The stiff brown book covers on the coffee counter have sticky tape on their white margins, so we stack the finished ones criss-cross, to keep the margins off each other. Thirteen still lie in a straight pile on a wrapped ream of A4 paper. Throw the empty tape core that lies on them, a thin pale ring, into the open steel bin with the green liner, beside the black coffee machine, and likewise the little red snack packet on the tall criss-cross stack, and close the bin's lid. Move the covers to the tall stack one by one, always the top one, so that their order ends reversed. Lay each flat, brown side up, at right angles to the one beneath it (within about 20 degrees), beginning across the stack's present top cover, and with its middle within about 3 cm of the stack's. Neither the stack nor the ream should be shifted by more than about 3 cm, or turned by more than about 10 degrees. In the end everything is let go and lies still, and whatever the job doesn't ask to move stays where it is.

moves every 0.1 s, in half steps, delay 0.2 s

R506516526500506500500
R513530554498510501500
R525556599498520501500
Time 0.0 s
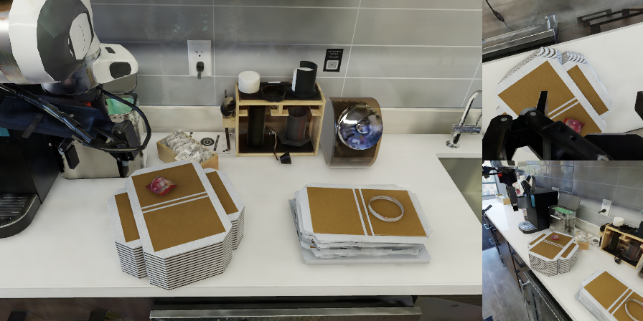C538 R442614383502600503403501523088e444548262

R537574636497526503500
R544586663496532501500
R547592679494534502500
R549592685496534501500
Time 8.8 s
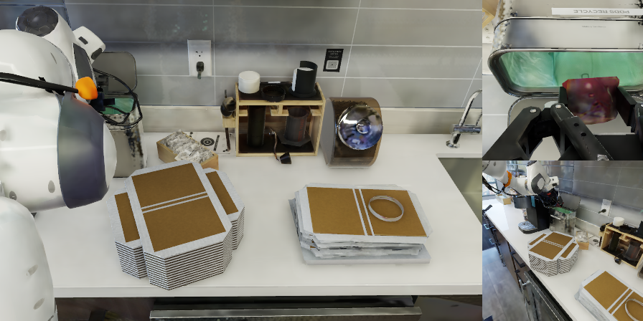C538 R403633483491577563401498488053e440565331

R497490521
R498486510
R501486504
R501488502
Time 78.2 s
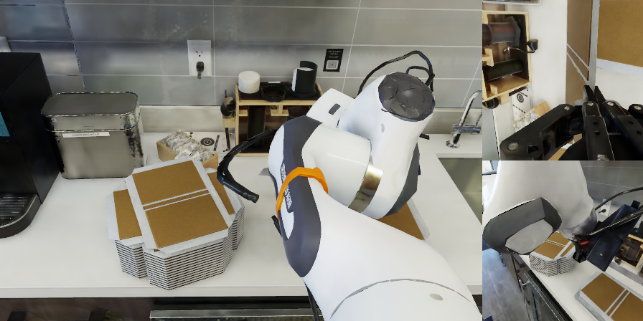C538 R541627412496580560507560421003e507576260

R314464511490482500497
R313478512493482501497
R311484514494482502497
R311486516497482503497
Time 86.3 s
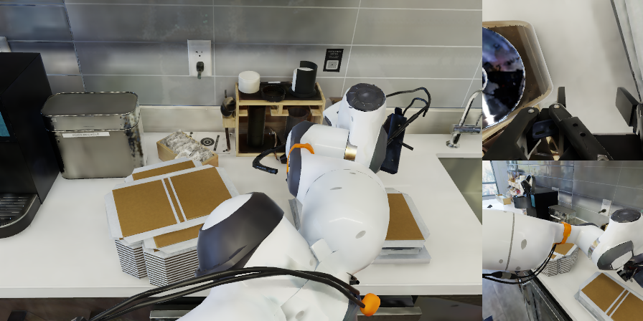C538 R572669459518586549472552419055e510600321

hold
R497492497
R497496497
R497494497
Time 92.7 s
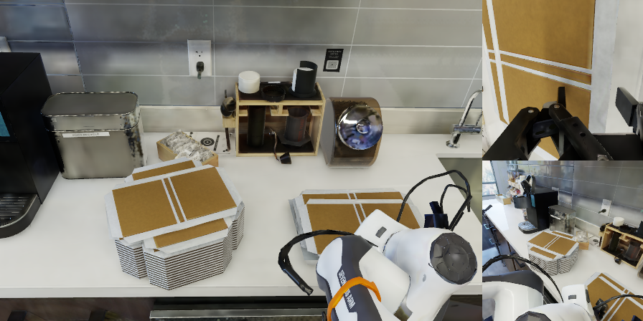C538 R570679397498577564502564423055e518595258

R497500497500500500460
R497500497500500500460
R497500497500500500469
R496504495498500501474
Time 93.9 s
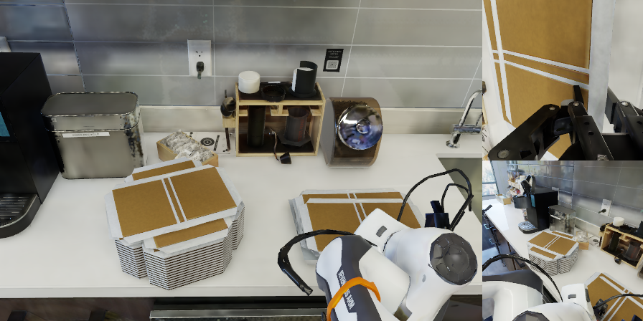C538 R570677397498576565502565424025e518594257

R460436499
R454406507
R462372529496500498478
R471348547493500498481
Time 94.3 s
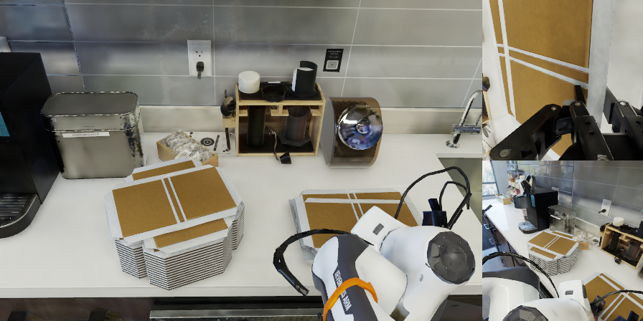C538 R567674397498575566501566425021e516593256

R478336568496500498484
R481330581496500498487
R459336573496506498491
R433342560496514498493
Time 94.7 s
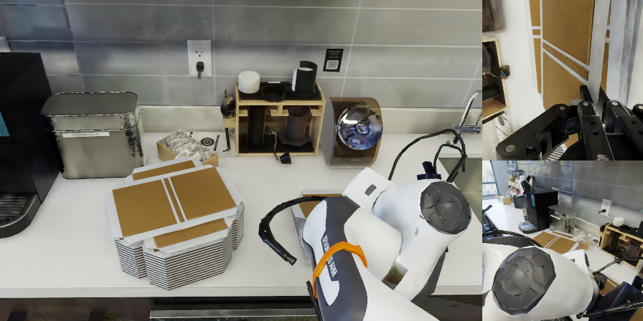C538 R561655402497576565501565424009e512585257

R393362552490532498500
R363378548486548499500
R340396545482562500500
R332410545479570497497
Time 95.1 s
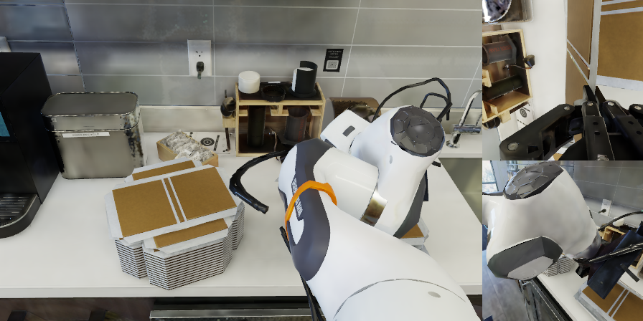C538 R549636412500578563494563422003e504574263

R332426545479574494497
R335438548479576494497
R333448550486578496497
R329444554492578496497
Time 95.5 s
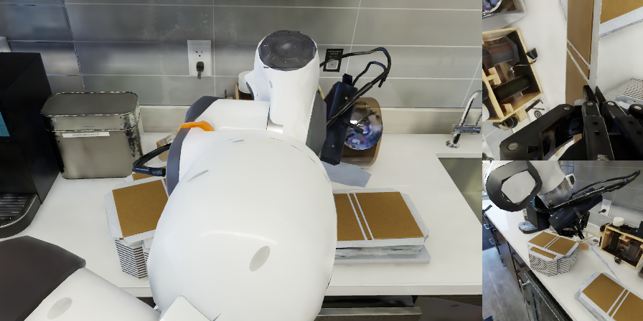C538 R520624417516585551467553422003e482555270

R326440553501576494497
R323432556506574492497e422486572
R323430556511572494497e424494578
R319432557513568494497
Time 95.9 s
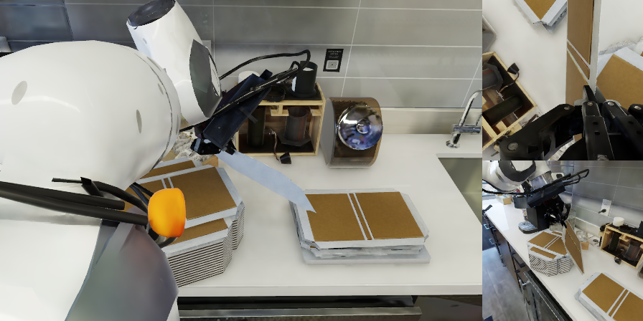C538 R492626419533589531438545436003e463548282

R356456555513552494497
R387486552513536497497
R406506534511520501497
R408512517508508504497
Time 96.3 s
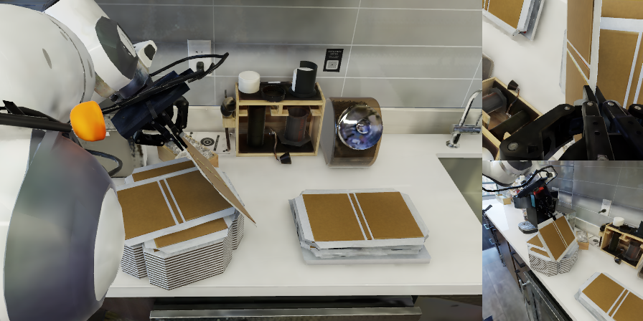C538 R470627422546587518423549460003e453547292

R396522500508500504497
R383538490508494504497
R383554488508492501496
R386566488510492502494
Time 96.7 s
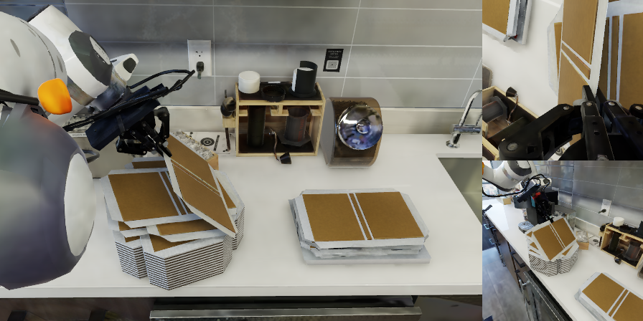C538 R461634422551585515421553469006e447548297

R401566494510490502493
R413562499509490505491
R427550506509490505490
R435540512509492508488
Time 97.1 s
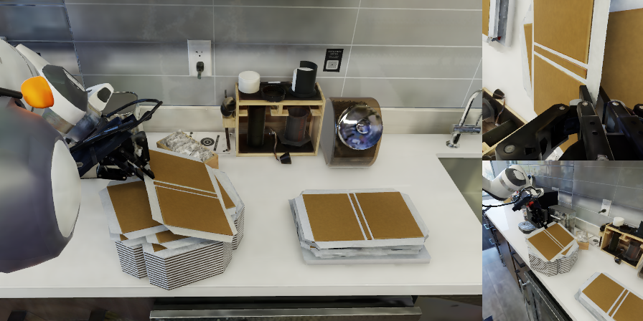C538 R452647418555582516424557469012e444548299

R442528517508492509487
R444522520508492509486
R447514523508490509486
R448510525509490511490
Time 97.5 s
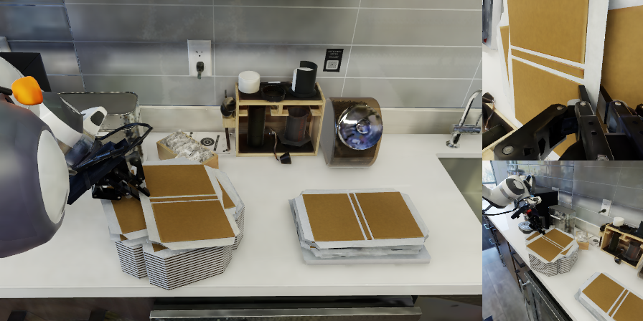C538 R449657416556581516424558470015e441549302

R449496526509490511490
R452486530509490511490
R453476531509490511490
R453476531509490511490
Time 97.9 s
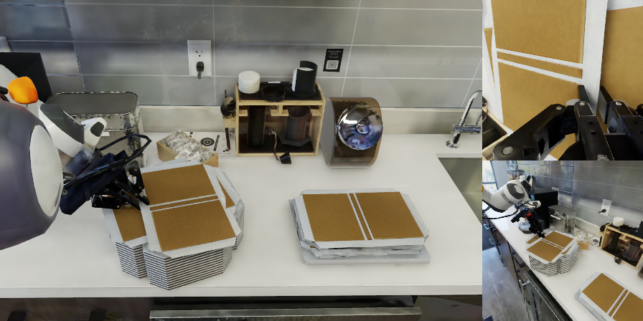C538 R448662415556581516424558470016e439550303

R453476531508490509490
R453476531508490509490
R456476526508490509490
R467478520505492506490
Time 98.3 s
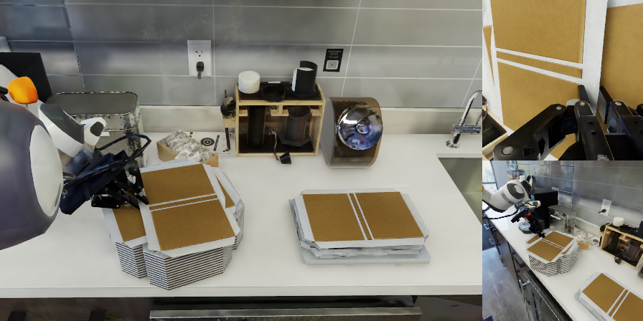C538 R447662416555582517424558470015e439550303

R479480512501496504490
R491484505
R498488501
R503494497
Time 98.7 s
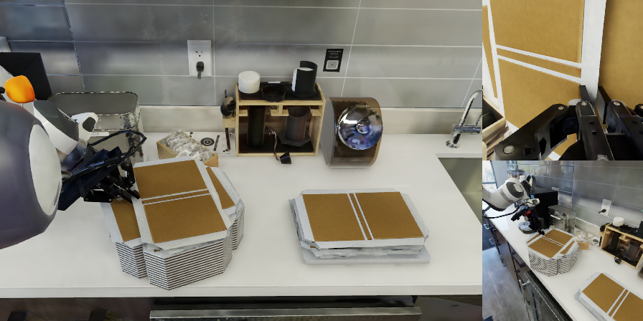C538 R442660419552583522423556469013e439550303

R506496495
R506498495
R506500495
R506500495
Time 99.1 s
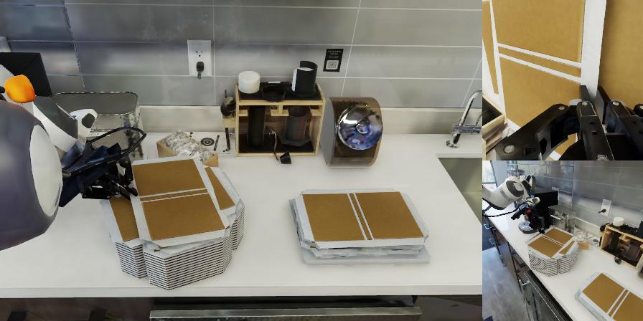C538 R441659419551583522423555468012e439550303

R506502495
R506502495
R505502496
hold
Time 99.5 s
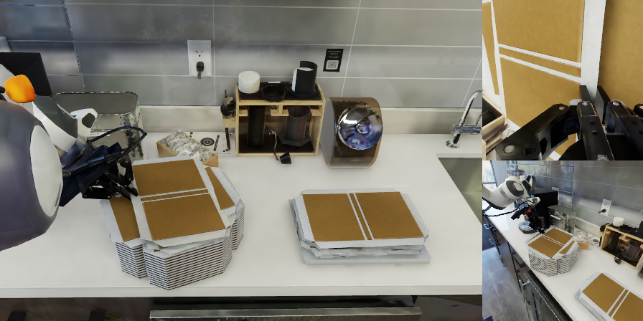C538 R442659419551583521423556468011e439550303

hold
hold
hold
R500500500501500502540
R500498500501500502540
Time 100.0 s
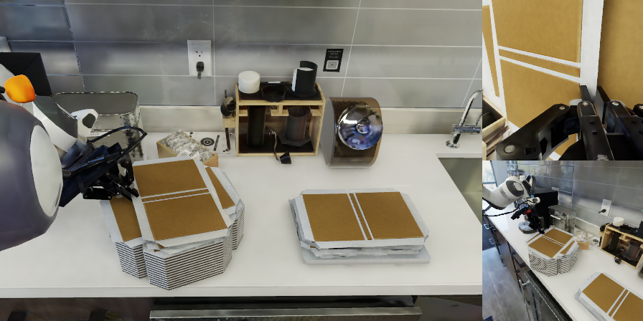C538 R442659419552583521423556468011e439550303

R497490500501500502540
R494480499503500500533
R489448496502498499523
R483416496502498499513
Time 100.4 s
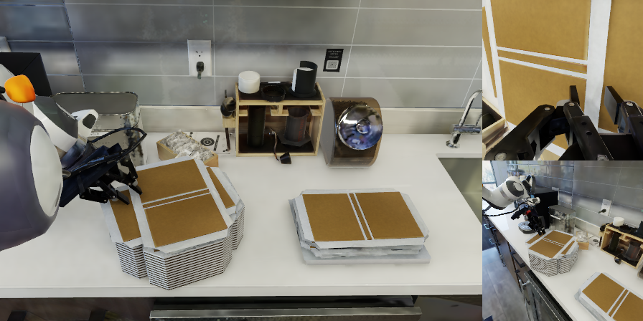C538 R442659418552583520423555468037e439549302

R527400495501470502500
R574396498501442502500
R644424498500412503500e679496378
R691456492502392506500e710514365
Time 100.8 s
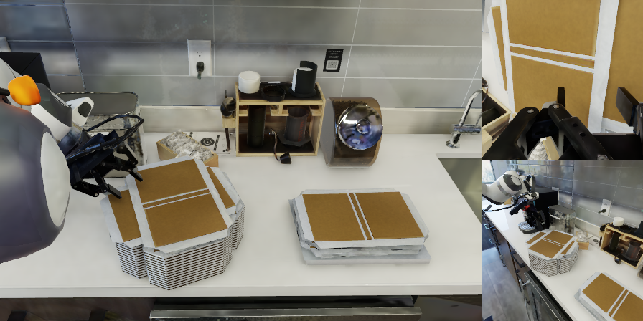C538 R443650418551583522425555464056e444548298

R708490494499388508500e710534381
R698512494499390511500e698550401
R624516496500418510500
R609518522504432507500
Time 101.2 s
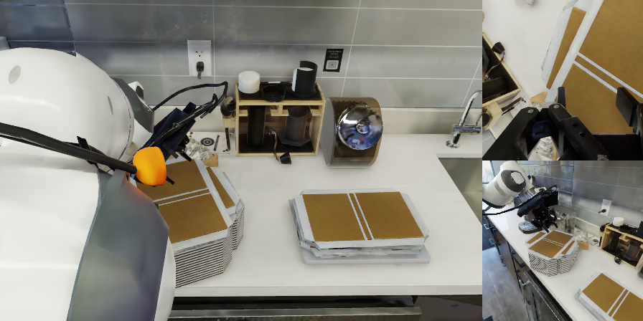C538 R474642420537584540448554434056e465549285

R610518549503440503500
R636524577503452500500
R663526593503462500500
R669528607503476500500
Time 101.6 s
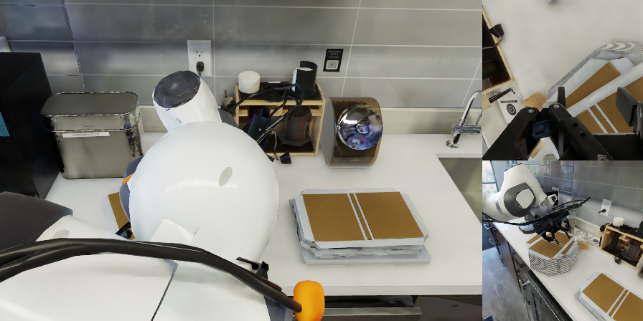C538 R497646420518586548470551419056e485556278

R667532616503486500500
R663540622501494502500
R663546625
R664548626498500501500
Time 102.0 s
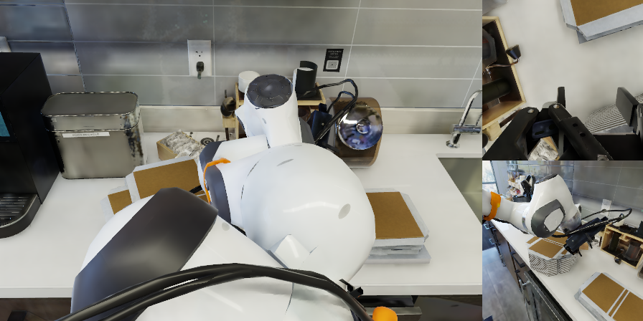C538 R525651432513586549478551417056e500567288

R670552627e556638633
R666556622498502501500
R659558620
R619566594
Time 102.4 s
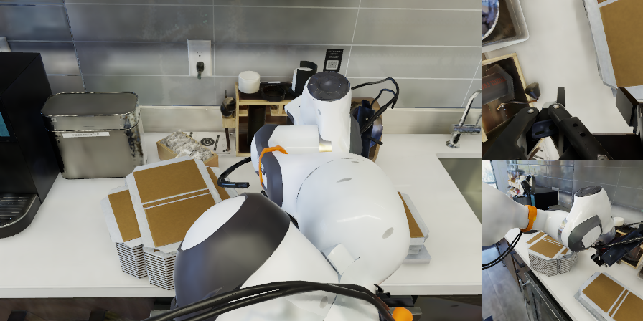C538 R550657446514587548477550417056e510583302

R583574572
R544574544
R523568525
R511550517
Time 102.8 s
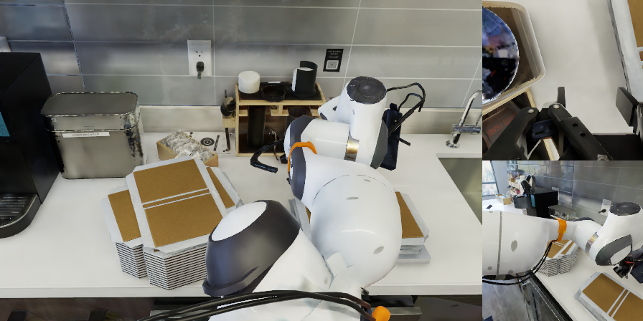C538 R567666457513587548476549417056e513599317

R506536513
R503518516501500494500
R501510517502500493500
R501504517502500493500
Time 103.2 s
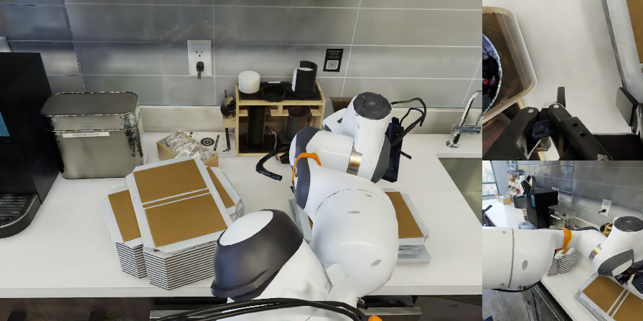C538 R569674458511587547474548416056e513605319

R501504514502500493500
R501504514502500493500
R501504514502500493500
R502504512501500494500
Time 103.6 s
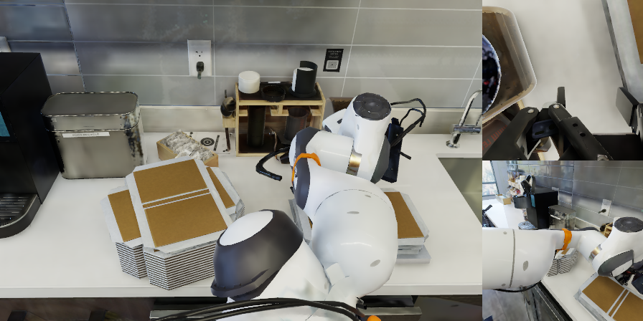C538 R569674458511587547474549416056e513606320

R502504509
R502502506
hold
hold
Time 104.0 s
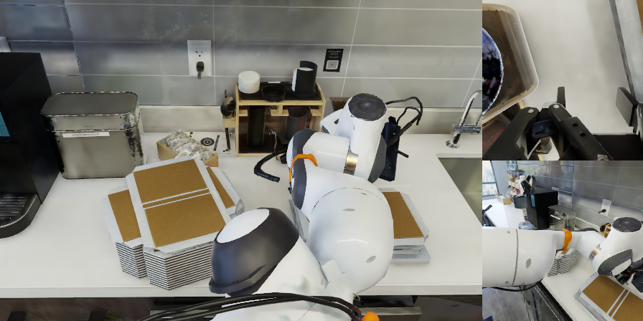C538 R569675460513587548476549416056e513606321

hold
hold
hold
hold
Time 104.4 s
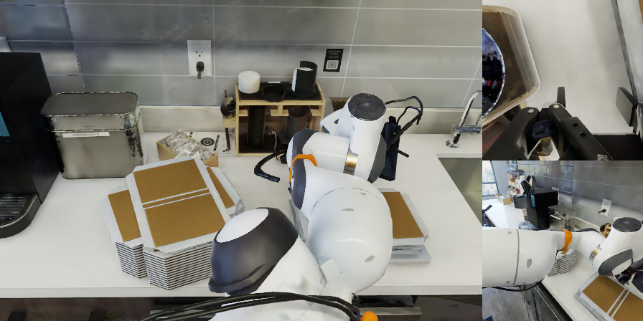C538 R570675460513587548476550417056e513606321

hold
R500498490
R500498482
R500498472
R499498462
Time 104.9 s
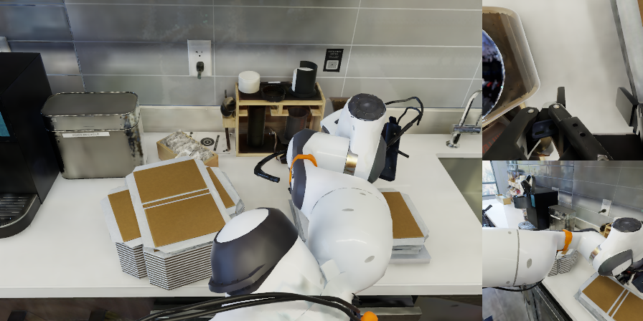C538 R570675460513587548476550417056e513606321

R496498454
R492498447
R490498441
R489500439
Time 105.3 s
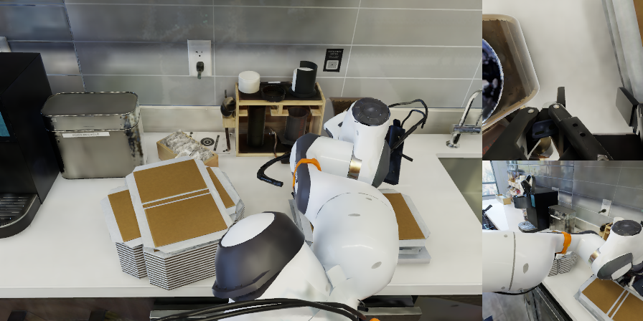C538 R572675458514586549475551418056e514606318

R487500438
R486502439
R485500450
R484498459
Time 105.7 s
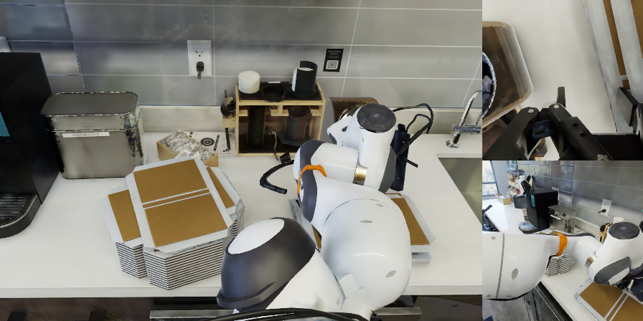C538 R573675452514586550475552418056e516603314

R483486470494498499500
R484474474
R485456453496496498500
R487440428497494500500
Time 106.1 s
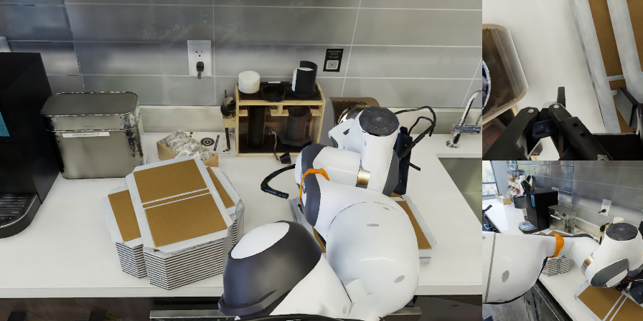C538 R573674449513586550475551418055e517601310

R487456378502486499500
R487478337506476498500e511426340
R482502309509466498500e511442312
R475518297512462498500
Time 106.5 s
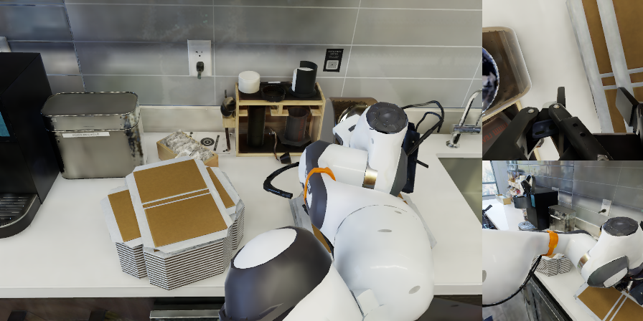C538 R574667443513585552477553419055e518597302

R468520301513460500500
R461516312514458499500
R458522345517460499500
R456530375520462499500
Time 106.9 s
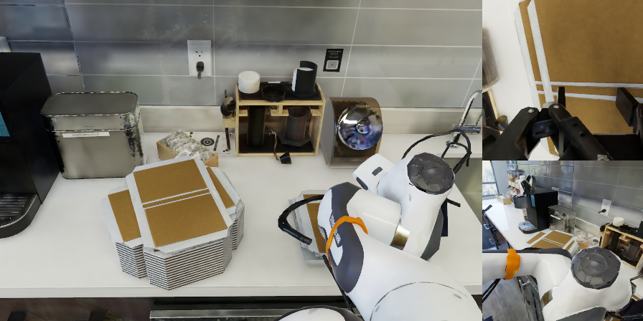C538 R577671414507582557490557418055e520594276

R458538436517472502500
R460542486514478501500
R466522515511486501500
R474506522507490499500
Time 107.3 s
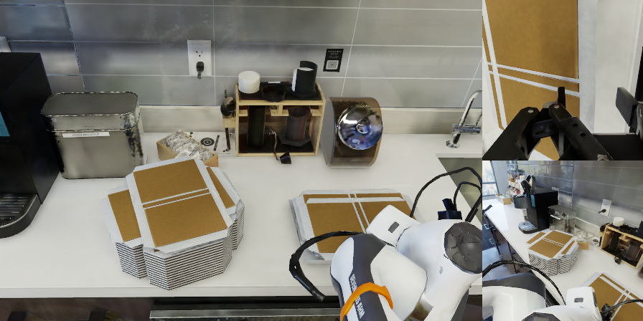C538 R575678394499579561501561421055e519599256

R483494514503492497500
R491490505502494496500
R496488501501494494500
R496488501501494494500
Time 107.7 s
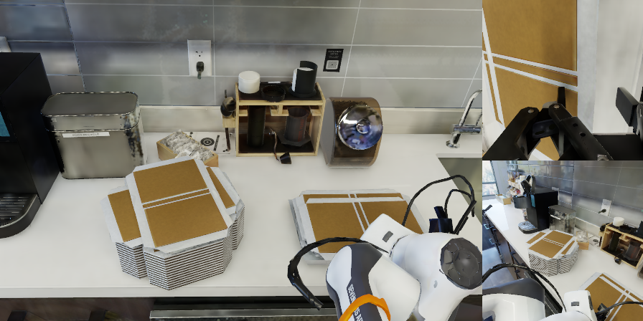C538 R572681396495577564502564423055e520603255

R494490499499494496500
R494490499
R495494497
R496496495
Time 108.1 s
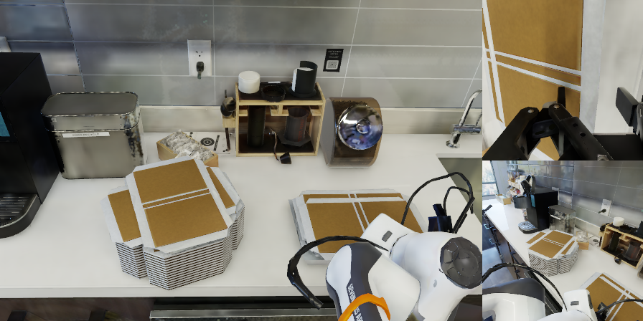C538 R572680397496576564505565424055e520603255

R496498495
R496500495
R498502494
R499502496
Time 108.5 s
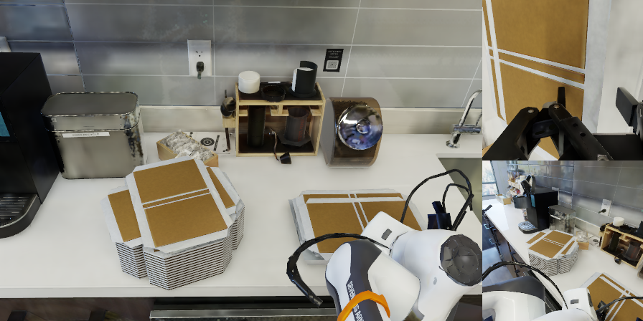C538 R572679397496576564506565424055e520602255

R499504496
R499504496
R500504497
R500504497
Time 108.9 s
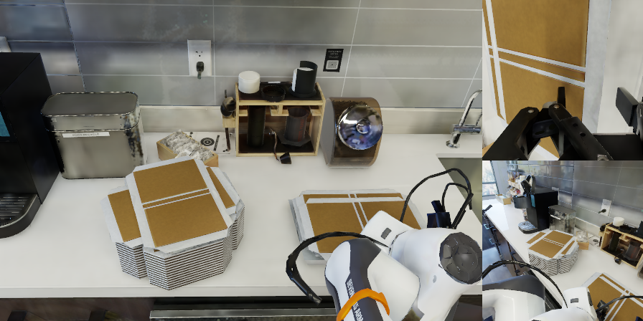C538 R571679397496577564506564423055e520601256

hold
hold
hold
hold
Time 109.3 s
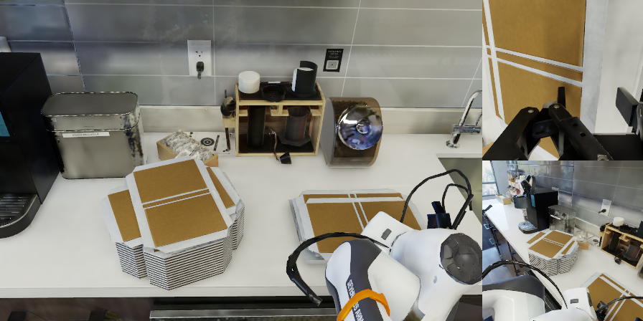C538 R571679396495577564506564423055e520601255

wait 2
R500500510501502502460
R501500517501502502460
R501500517501502502460
R501500517501502502460
R490482513501502502469
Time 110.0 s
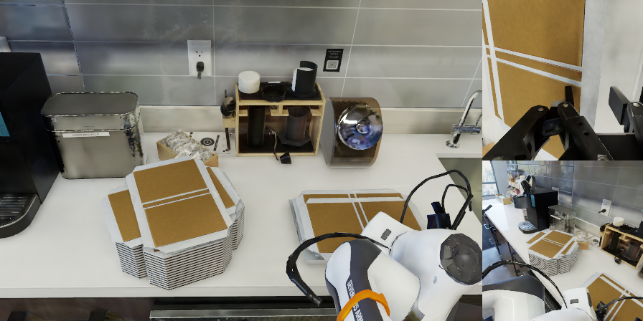C538 R571680396495577563506564423037e520601255

R479464512501502502479
R465436514500502500481
R456410516498502501483
R459378529496502501485
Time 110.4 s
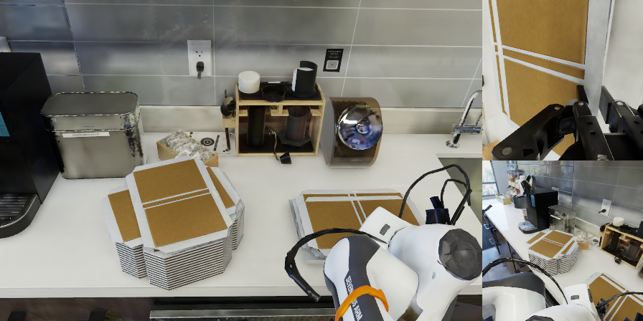C538 R570676398495576565506565424017e520601256

R468358542493502501488
R472350557492502499490
R477350566493504498493
R455354553493502498495
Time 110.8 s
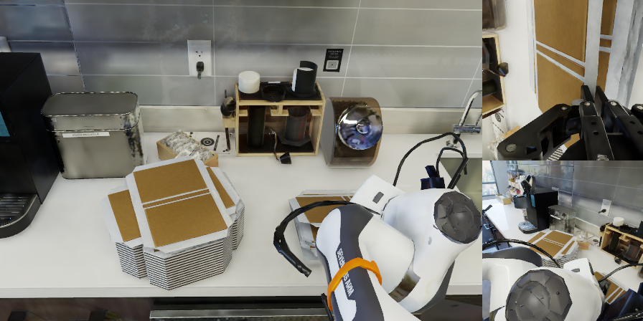C538 R563659404494575566506566426007e517594256

R434356536490502498500
R400362520486496499500e446412516
R377366511482494497500
R355386506481490495500
